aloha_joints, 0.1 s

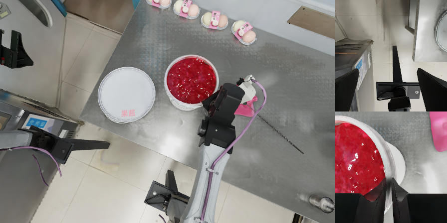R joints 3 91 77 -29 3 30, 436 -276 194, 73 0 -68, -32 -89 -34, 7. L joints 11 85 109 -86 4 10, 275 357 307, 47 1 -88, 1 -100 -1, 87. Camera 208 -192 824, 17 7 -98, 40 -92 0
[0.190, 1.484, 1.907, -1.510, 0.076, 0.167, 1.00, 0.055, 1.593, 1.350, -0.506, 0.044, 0.519, 0.08]

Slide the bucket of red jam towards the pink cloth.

[0.190, 1.484, 1.907, -1.510, 0.076, 0.167, 1.00, 0.002, 1.590, 1.353, -0.523, 0.079, 0.478, 0.00]
